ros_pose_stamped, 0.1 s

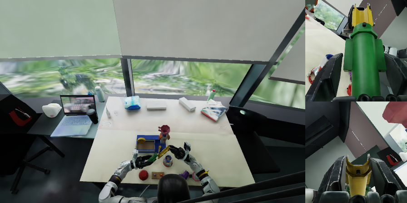R 314 -20 215, 22 84 50, 82 13 -56, 29. L 263 87 160, 25 -95 18, -83 -12 55, 48. Camera -73 66 1016, 70 4 -71, 6 -100 0
right_pose: {position: {x: 0.3145, y: -0.0202, z: 0.2153}, orientation: {x: -0.475, y: -0.150, z: -0.459, w: 0.736}}
right_gripper: {position: 0.0289}
left_pose: {position: {x: 0.2629, y: 0.0871, z: 0.1597}, orientation: {x: 0.601, y: -0.224, z: 0.444, w: 0.625}}
left_gripper: {position: 0.0485}

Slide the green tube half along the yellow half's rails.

right_pose: {position: {x: 0.3144, y: -0.0202, z: 0.2154}, orientation: {x: -0.475, y: -0.149, z: -0.459, w: 0.735}}
right_gripper: {position: 0.0000}
left_pose: {position: {x: 0.2608, y: 0.0820, z: 0.1567}, orientation: {x: 0.601, y: -0.223, z: 0.446, w: 0.625}}
left_gripper: {position: 0.0054}
